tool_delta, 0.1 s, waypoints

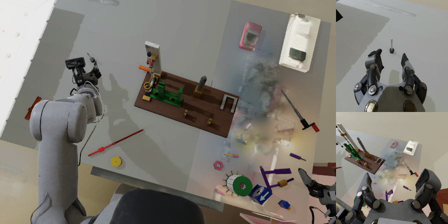R 465 711 -10, -12 26 96, 99 -2 13, 121. L -353 946 419, -18 40 90, 98 -1 20, 50. Camera 1031, 0 98 21, 100 0 0

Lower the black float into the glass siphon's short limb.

L500501505500500499499
